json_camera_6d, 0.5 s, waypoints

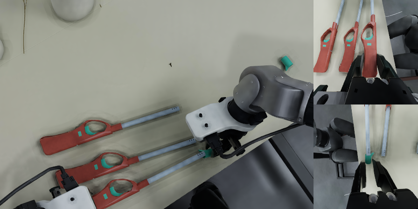R 100 82 799, -37 64 68, -40 -77 50, 13. L -111 173 773, 57 -9 82, 43 88 -20, 29. Camera 827, 0 -22 -97
{"right": {"position": [0.100, 0.082, 0.799], "rotation": [-0.842, 0.084, -0.533, -0.396, -0.768, 0.504], "gripper": 0.013}, "left": {"position": [-0.111, 0.173, 0.773], "rotation": [0.701, -0.462, -0.543, 0.429, 0.882, -0.197], "gripper": 0.029}}

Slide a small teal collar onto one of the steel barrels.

{"right": {"position": [0.086, 0.087, 0.794], "rotation": [-0.911, 0.317, -0.264, -0.410, -0.766, 0.495], "gripper": 0.000}, "left": {"position": [-0.110, 0.173, 0.773], "rotation": [0.701, -0.458, -0.546, 0.423, 0.884, -0.199], "gripper": 0.018}}
